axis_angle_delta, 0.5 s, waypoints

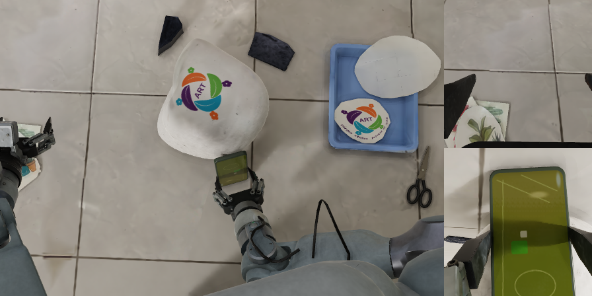R 318 -65 66, 76 0 -65, 0 100 -1, 74. L 534 336 217, 77 -20 -60, -26 -96 -2, 101. Camera 124 18 1362, 20 -6 -98, -28 -96 0

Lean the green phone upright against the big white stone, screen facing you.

right position: -0.6 -0.5 2.3; rotation: 0.70 0.67 -0.25 0.8; gripper: 10.1
